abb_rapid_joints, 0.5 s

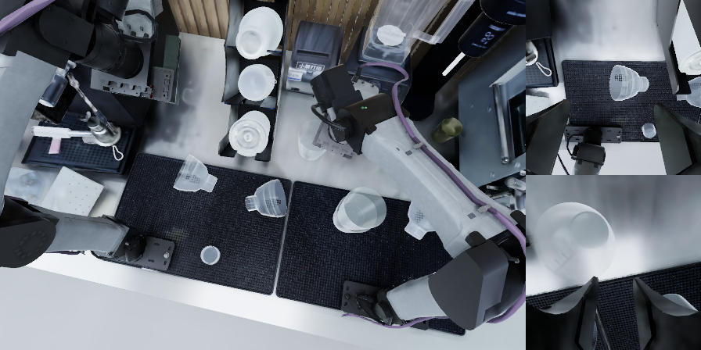R joints 36 100 83 -53 20 45, 326 -118 134, 46 -10 -88, -21 -98 0, 36. L joints -14 85 106 -85 -6 -13, 277 249 300, 45 -1 -89, 0 -100 1, 87. Camera 17 -15 740, 31 7 -95, 21 -98 0
T_ROB_R: MoveAbsJ [35.8,100.4,82.7,-52.7,20.2,44.9], vmax, fine, tool0;
T_ROB_R: g_MoveTo 36.1;
T_ROB_L: MoveAbsJ [-14.2,85.5,106.3,-84.5,-5.8,-13.2], vmax, fine, tool0;
T_ROB_L: g_MoveTo 87.0;

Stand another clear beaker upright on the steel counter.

T_ROB_R: MoveAbsJ [43.6,86.2,78.3,-63.7,21.5,37.0], vmax, fine, tool0;
T_ROB_R: g_MoveTo 40.9;
